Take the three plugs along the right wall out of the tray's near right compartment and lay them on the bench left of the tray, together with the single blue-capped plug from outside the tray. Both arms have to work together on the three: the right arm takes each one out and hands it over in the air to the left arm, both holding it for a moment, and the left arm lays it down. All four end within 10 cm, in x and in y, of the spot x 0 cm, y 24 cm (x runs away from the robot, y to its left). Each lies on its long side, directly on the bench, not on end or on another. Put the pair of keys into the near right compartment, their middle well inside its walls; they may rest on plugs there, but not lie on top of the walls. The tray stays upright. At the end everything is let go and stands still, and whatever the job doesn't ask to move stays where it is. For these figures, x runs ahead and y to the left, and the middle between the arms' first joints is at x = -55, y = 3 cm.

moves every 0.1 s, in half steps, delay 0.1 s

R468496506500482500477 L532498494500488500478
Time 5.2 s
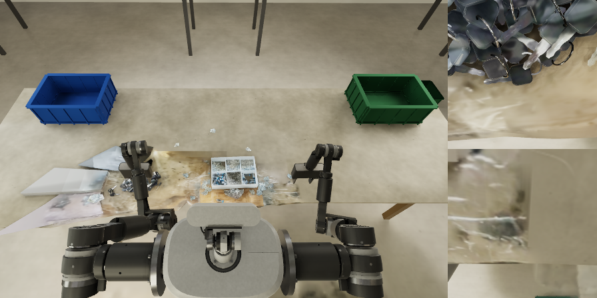C555 R604799405499600498600502503080e614778340 L391798405500600498600500500080e419775341

R439488517502464500478 L565492489502476500478
R419484522502452500493 L597490485502470500493e557500475
R409482521502444500500 L611488482502464500500e545506472
R405480521502442500500 L617490480502464500500
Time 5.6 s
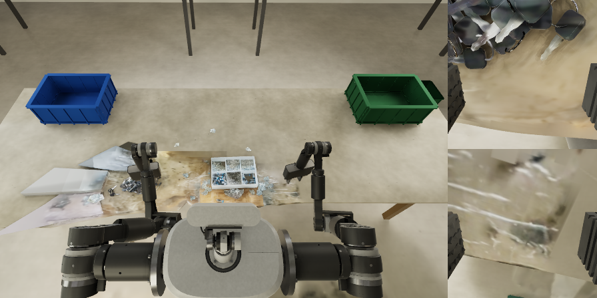C555 R590798407499600497594502534059e611776343 L405797402499600498598501522060e427775338

R405480523502442500500 L621490480502460500500
R403480523504442500500 L621488480502460500500e501514484
R403480523504444500500e476464543 L619488480502462500500e497510490
R403480523502442500500e472460546 L615490480502462502500
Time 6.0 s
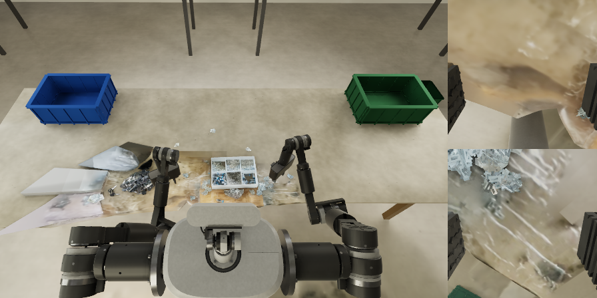C555 R569795410500600498569502572059e606770351 L431795398501600499585500553059e431777333

R407480523502442500500 L617490478500460500500
R403480523502444502500 L621484480502460500500e503494516
R403480523502442500500 L617482486502462502500e499488526
R411484521502448500500 L611484486502464502500
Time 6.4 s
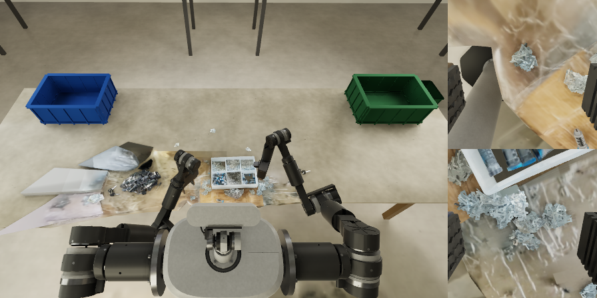C555 R549793413500600498529502596059e598763359 L457793392501600498562501578059e432777334

R417490520504454500500 L609484486504462500500
R439508517502466500500 L605488484504466500500e504476538
R457522512502476500500 L591490485502470502500e500472542
R484536507502488500500 L572504490502476502500
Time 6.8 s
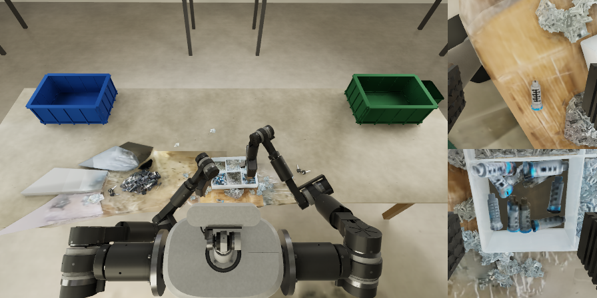C555 R533794416500600499497501600059e590757363 L479791388500600498537502593059e434773340

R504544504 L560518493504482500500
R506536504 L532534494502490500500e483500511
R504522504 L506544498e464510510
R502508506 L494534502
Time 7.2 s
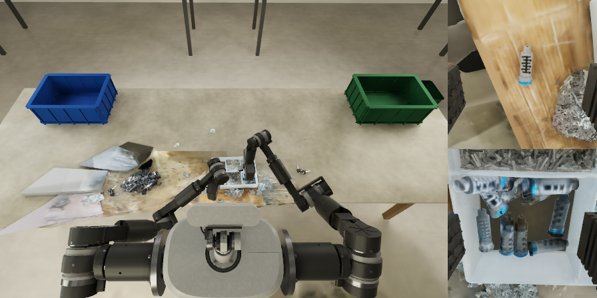C555 R532802416500600499493501600059e590759361 L489797386500600499526501597059e433771343

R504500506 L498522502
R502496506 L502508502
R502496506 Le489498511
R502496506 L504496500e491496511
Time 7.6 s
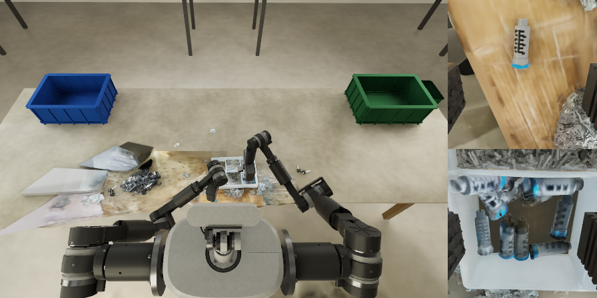C555 R532803416500600499493501600059e590760361 L488802387500600498525502597059e429772343

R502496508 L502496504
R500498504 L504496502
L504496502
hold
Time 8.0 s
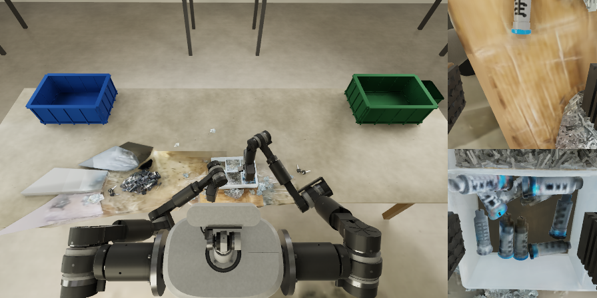C555 R532803416500600499494501600059e590760361 L488802387499600499525502597059e428772344

hold
R516512501499504486460 L480508505500504498465
R532524502501508472460 L458518508500508498465
R532536500501504478460 L456528508500508500482
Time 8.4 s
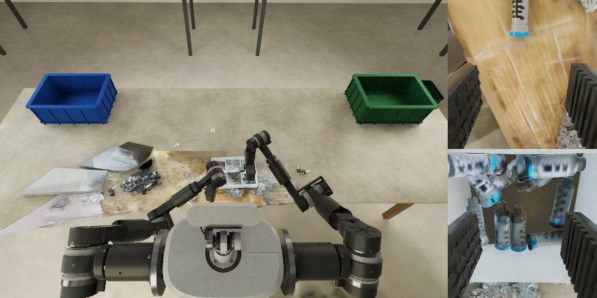C555 R536805417508600500496501600032e590759361 L486803387500600499528501596036e426773344

R530546500499502486476 L462536508500506502495
R522540499500502492493 L478534503e464508502
R510528497 L492532500e474506499
R506514498 L494518502
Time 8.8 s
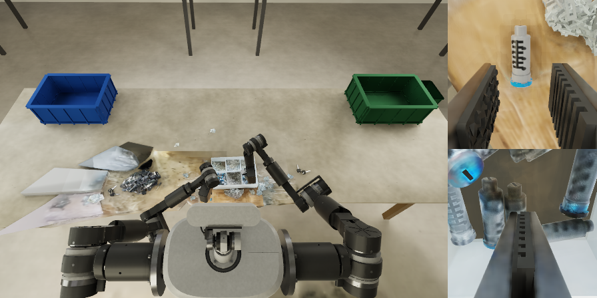C555 R540812417517599500498501600000e590759361 L480809389500600499531501595025e418775344

R502504498 L496504498
hold
hold
hold
hold
R500502500
hold
hold
hold
hold
hold
hold
hold
R500502500
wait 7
R500504494500498500500
R499504490500496498500
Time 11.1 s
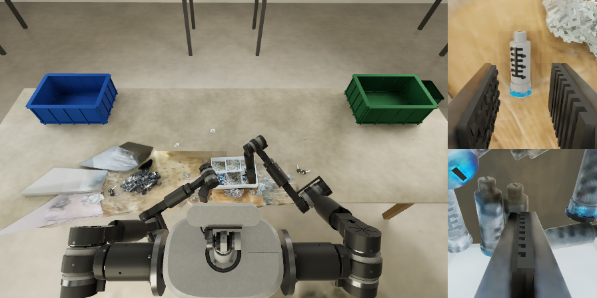C555 R541814417517599500498500600000e591760360 L480810389500600499531501595025e417775344

R499502490500492498500
R499502490500488500500
R501502490500484500500
R504502492500480500500
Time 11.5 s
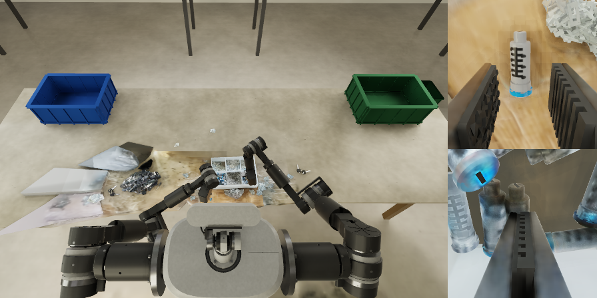C555 R540814416517598502491500600000e592761360 L480810389500600499531501595025e417775344

R504502496500488500500
R502502498
hold
hold
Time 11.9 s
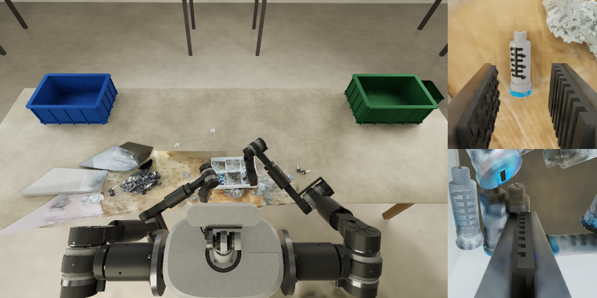C555 R540814415517599503484499599000e593761360 L480810389500600499531501595025e417775344

R500500502500506500500 L498518500
R500500506500512500500 L494534498
R498500504498512500500 L494532496
R498500504500512500500 L498526498
R496500504500514500500 L498514500
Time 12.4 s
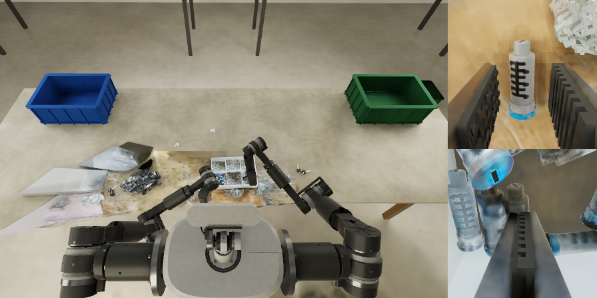C555 R540814415517599501491500600000e592761360 L479816389500600500531500595025e415777342

R496502502500512500500 L498504500
R496500504500512500500 L500500500500500498482
R496500504500512500500 L500500500500500498482
R496500504500512500500 L500500500500500500495
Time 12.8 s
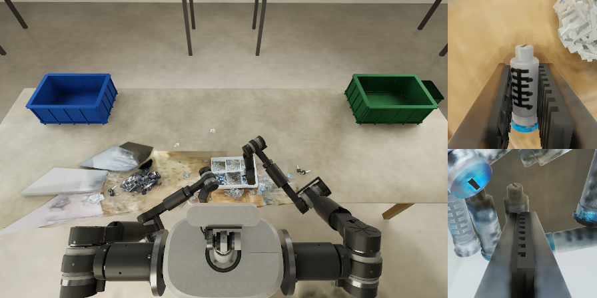C555 R540814416518598500500500600000e589760360 L479817389500600499531500595012e415777342

R498500504500514500500
R498502504500514500500 L502492500
R496502502500512500500 L506486502
R496500502500512502500 L504472502
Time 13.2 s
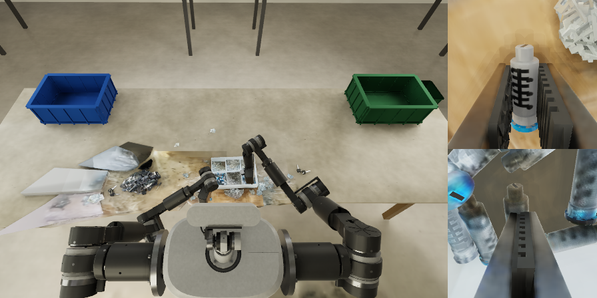C555 R539814417518598498510500599000e587760360 L479817388500600499531501595012e415777342

R496500504500512502500 L502458502
R496500504498512500500 L502450502
R496500504498514500500 L502446502
R498500502500508500500 L502452502
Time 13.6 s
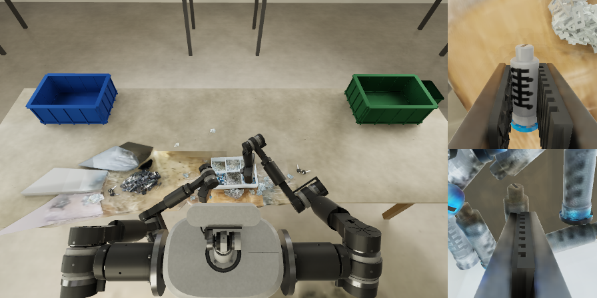C555 R539814418517598495520501598000e586759361 L479808388499600499532501595012e417775344

L502458502
R494484502 L502478502
R490468505 L504494502
R492470504505498520514
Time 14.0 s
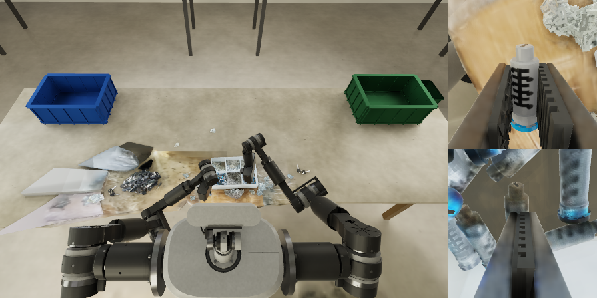C555 R539813418517598495522501598000e586759360 L479802388500600499532501595012e419773346

R492476502510496540514 Le489494511
R508496500505500524506 Le487494513
R510510497 L496498504
R502510500
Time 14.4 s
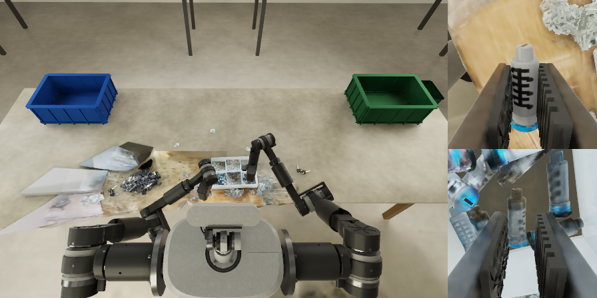C555 R538809418500600499521501598014e591763358 L479801388500600499531501595012e418772348

R502510500
R502506500
hold
hold
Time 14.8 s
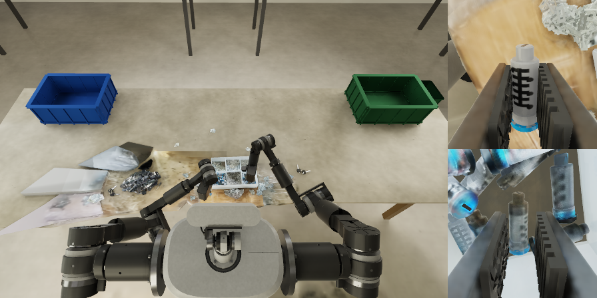C555 R537810418500600499521501598014e591764357 L479801389500600499531501595012e418772348

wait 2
R494508496 L483502529
R488514495502500498500 L467504560
R492518494 L454502584
R496520496 L449500597
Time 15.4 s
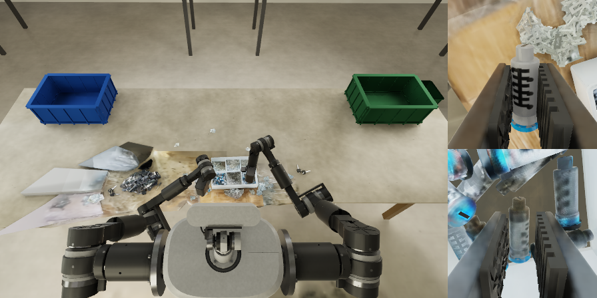C555 R537812418501600500521500598014e591764357 L476802396501600499532501595012e415770352

R502520500 L445496603
R504520500 L443496605
R504514500 L449502597
R506508498 L452506587
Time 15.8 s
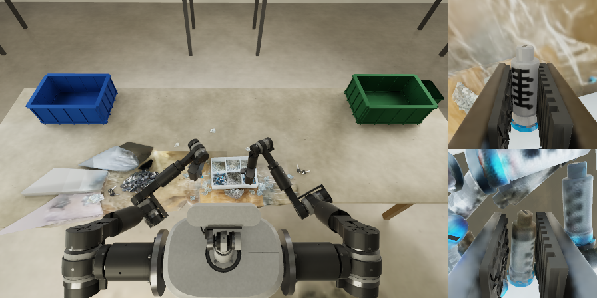C555 R536816418500600500521500598014e591765355 L465802418501600499532501595012e409762361

R506502498 L467532556
R506498498 L480556531502498502490
R502498498500500500492 L488558509
R500500500500500500492 L498550498e490504497
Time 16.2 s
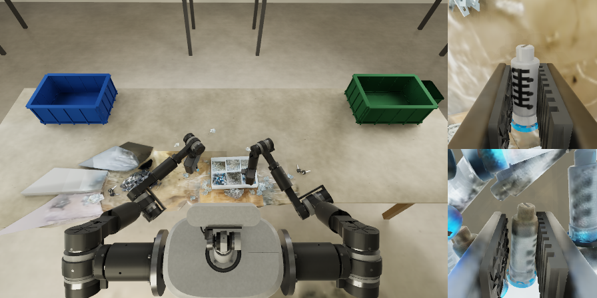C555 R537817417501600500521500598013e592766355 L459809429501600501530499595012e406758364

R500500500500500500495 L500536496e490500503
R500500500500500500495 L494524498
R500500500500500500495 L498512500
L500504500
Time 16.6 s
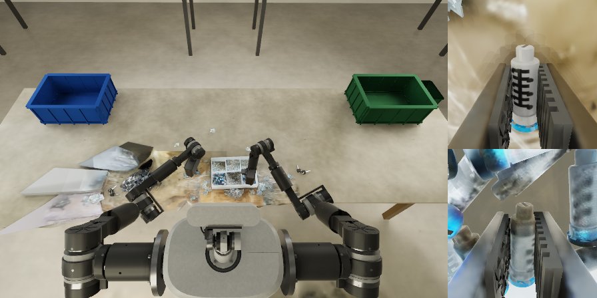C555 R537817417501600500521500598011e592766355 L459816429501600500531499595012e404759364

hold
hold
hold
R498492502 L502498500498500500518
R494484504 L506494500500500500518
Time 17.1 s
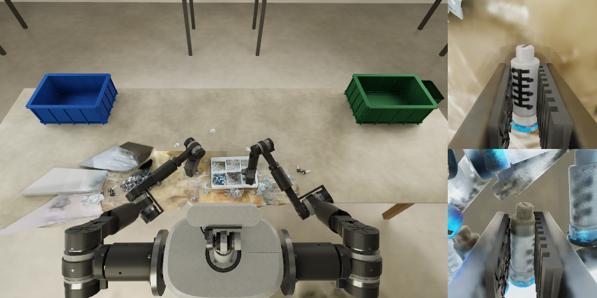C555 R537817417501600500521500598011e592766355 L458817429500600500530500595016e404759364

R494464502 L506488500500500500508
R496446502 L506482500
R492426504498506504490 L504464502
R486412505496512506490 L500448502e491478518
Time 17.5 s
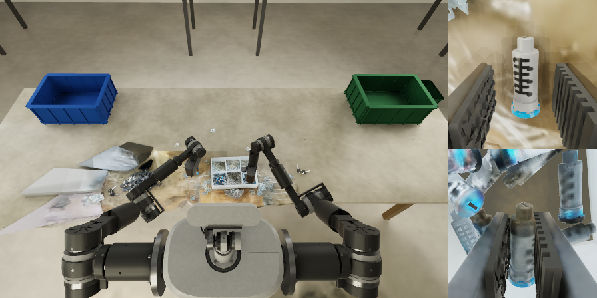C555 R537809417501600498522502598011e590763358 L459814428500600499530501595029e405758365

R464430508491530513490 L514428501502494492528e491480516
R446452509483548521490 L524414499501490484528
R438470505479552525490 L552422489498482464511
R438482503479552525490 L573432482497472450500
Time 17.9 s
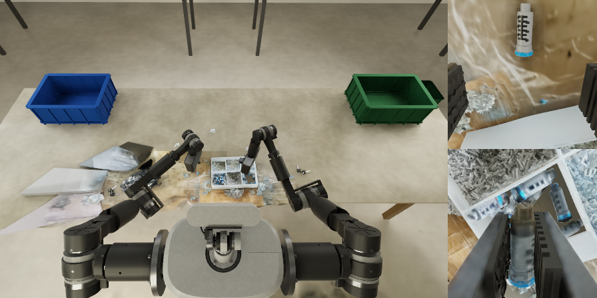C555 R529795419488599491547514587011e582759361 L464799427510600499524499597056e404756366

R438484503479552523490 L577438478497470448500
R438482505477552523490 L579438478495470448500
R438480505477552525490 L575440478495472450500
R438480505479552525490 L571444478497472450500e509546451
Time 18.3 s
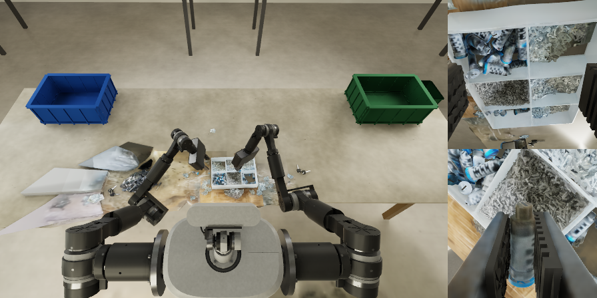C555 R517791420466593485573536557011e572758359 L480784424546589504500496600056e407764359

R444482505481548521490e479508485 L561462483496478460500e504538458
R448484503481542519490e489512485 L549482487496484470500
R468492504487530513490 L544504494499490482500
R476494501491522511490 L542524496500496492500
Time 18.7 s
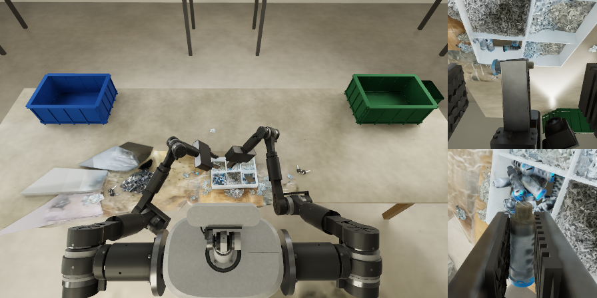C555 R506788422448584487581554523011e567760355 L493777421568573511484500599056e410771350

R486496501496512506490 L530524498
R496498498e524506507 L518518497e486498507
Re529504511 L508508500e481496511
R506504502 L498506500
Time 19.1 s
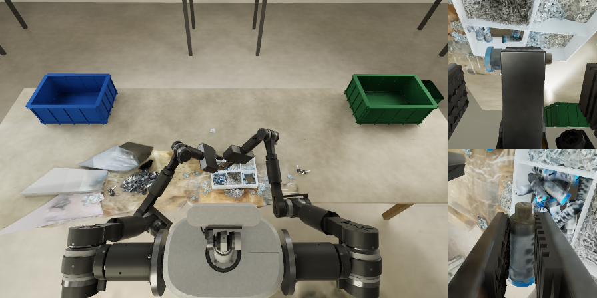C555 R502786421443581489580558515011e566761354 L499781421570570512482501598056e412773347

L500500502
hold
hold
hold
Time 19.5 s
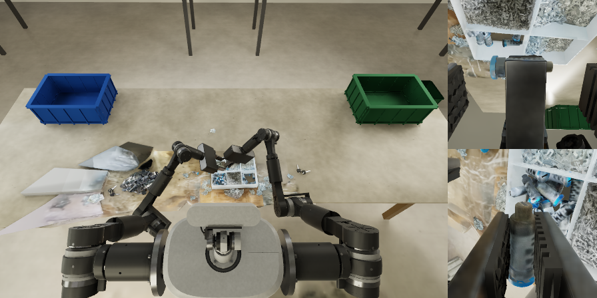C555 R503787422443582489580558515011e568761354 L499781421569571512482501598056e411773348

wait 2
L514514501
L528530503
L526526499
L518520497e492496506
L510510499e488496509
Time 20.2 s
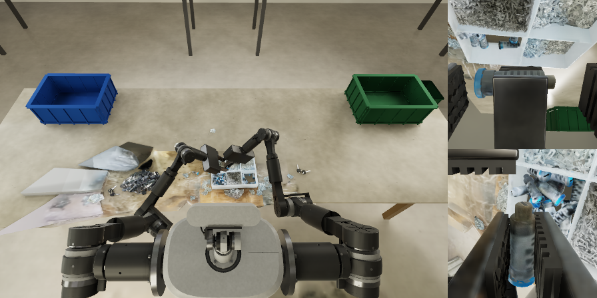C555 R503787422443582489580558516011e568761354 L503785422570570513482501598056e413773347

L498506500
L498500500500500502475
L500500500500502500475
L502500500500500500491
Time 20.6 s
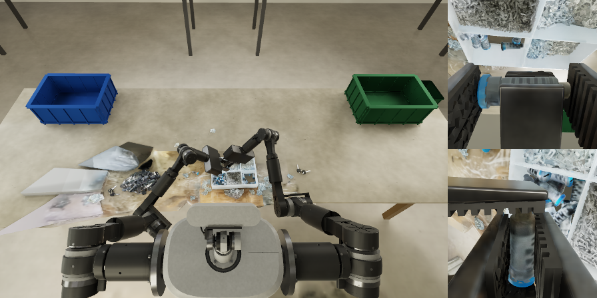C555 R503787422443582489580558515011e568761354 L504786421570571512482501598040e411773348

L500500502500500500492
L500500500500500500492
L500500500500500500493
hold
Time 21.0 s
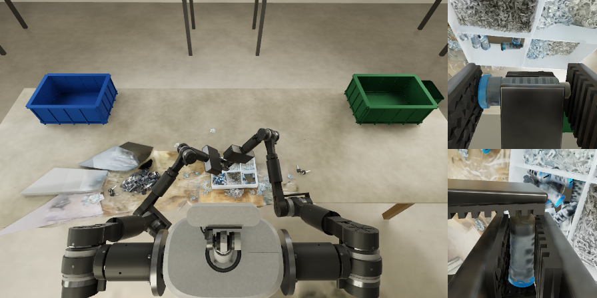C555 R503787422443582490580558515011e568761354 L504786421569571512482500598039e412773348

hold
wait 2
R502502502500500500514 L498498502
R504504502500500500513 L496498502
R524478505500496500505
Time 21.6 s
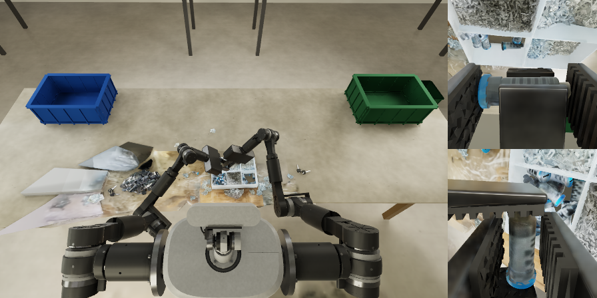C555 R503787422443582489580558515021e569761355 L504786421570571512483501598039e411773348

R542450508502494498500e540484532
R548468503512478491510e554480537 L472488495500502506490e473492515
R552498495517458485510 L441480491501504512490e459488520
R550512493519452483500 L413500491501510524490
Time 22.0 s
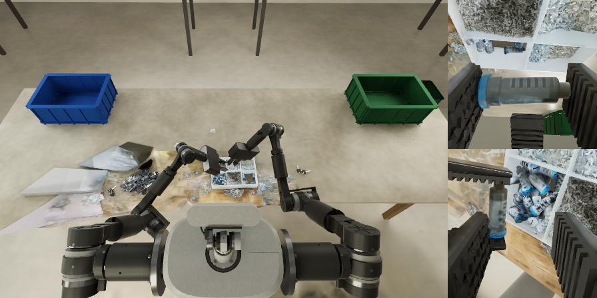C555 R511781421448584486579554530032e576758360 L500785420567573511484501599039e408772350

R548518494521450483500 L401522483500514534490
R546522492521448481500 L391530484502516538490
R546522494521448481500 L387532484502516540490e467490512
R546520492519450481500 L383534484500516542490e474494507
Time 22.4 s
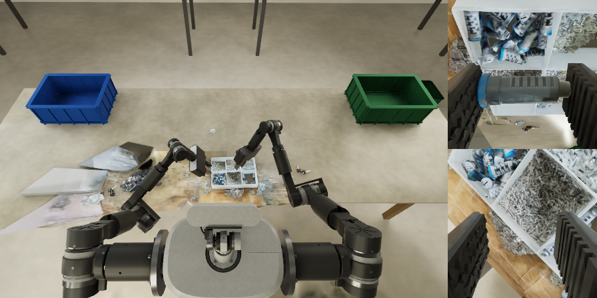C555 R520785419466592483565537567034e584755364 L478790417547588504495498600039e397768355

R546520492519450481500 L391534482500516540490
R544520492521448483500 L391532484500516540490
R544522492521448481500 L391532484500516538490
R544526494519450481500 L403538485500514534490e466504492
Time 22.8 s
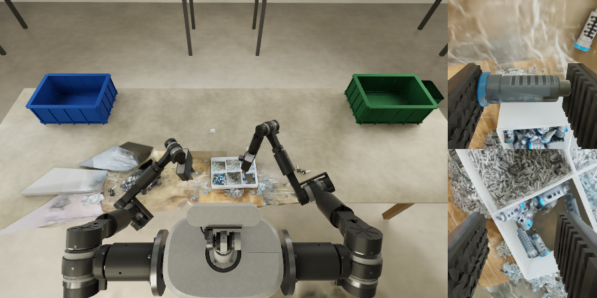C555 R529790417485598487535518592034e592753366 L454797412519598499509499600039e390766356

R542528496519452483500 L415546482500512530490e473512483
R534534494515464487500 L451556487499506518490
R526538491511472489500 L474566493500502508490
R516544491506484494500 L488558495
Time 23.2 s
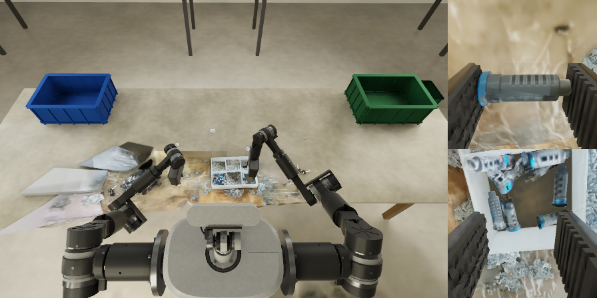C555 R537796416498600497505503600034e599754366 L440806410501600500516500599039e384767354

R510546495 L494548494
R506536498 L498536498
R502524498 L498526498e509512487
R500512498 L500512498e510508491
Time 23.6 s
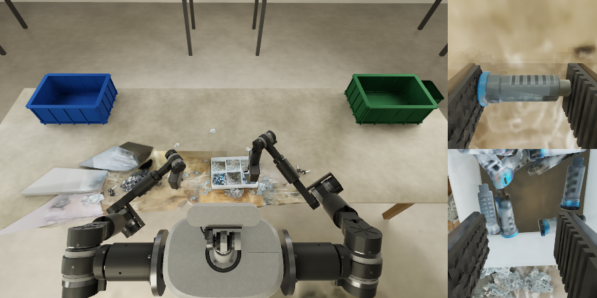C555 R538804415500600499501501600034e602757364 L438816410500600500516500599039e382770351

R502504498 L504504496
R500502500
hold
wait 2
R497512490500486500466 L502496502500500500518
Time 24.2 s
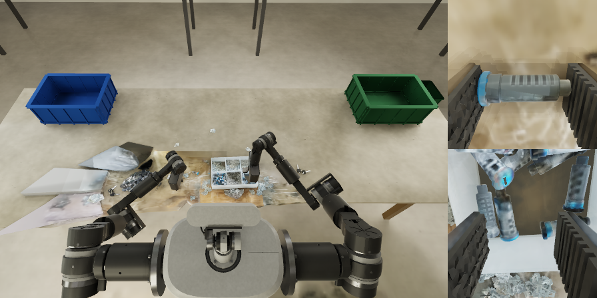C555 R538805415500600499501501600034e602757363 L438817409500600499517501599039e383771350

R495526480502474500466 L504494502500500500518
R503536484500482500483 L506488502500500500506
R512540491500492500500 L504484500
R512532497 L502472502
